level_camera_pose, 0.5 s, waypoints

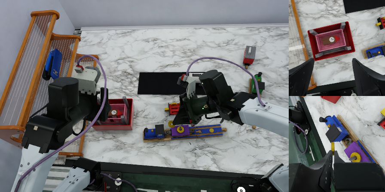R 23 749 323, -85 52 10, 46 62 63, 5. L -227 644 350, 21 64 74, 96 -1 -26, 70. Camera 865, -10 86 50, 99 12 0
R506687331415552510546562563005 L443661337521564574596499474070

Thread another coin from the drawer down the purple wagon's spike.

R506688317403523510524596515000
